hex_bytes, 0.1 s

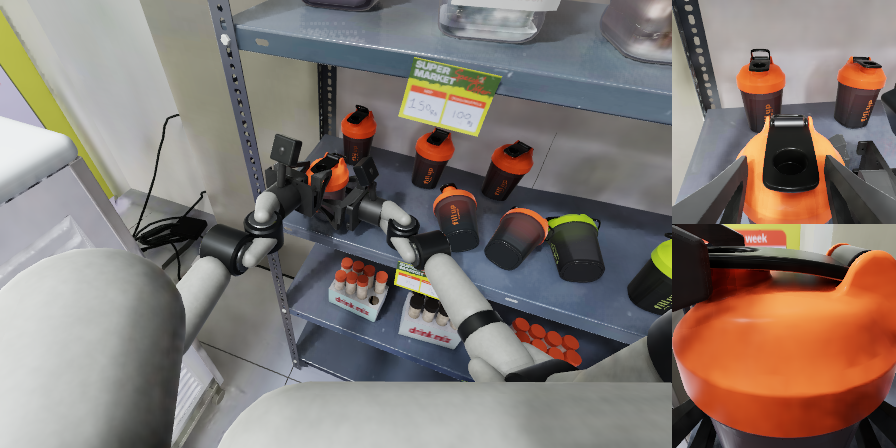R -11 468 549, -85 5 53, 53 0 85, 77. L -32 391 524, 53 7 85, 85 0 -53, 49. Base. Camera 532, 1 72 70, 100 -1 0

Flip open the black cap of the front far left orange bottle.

8008008008008008004C680380380480080080087B800800800
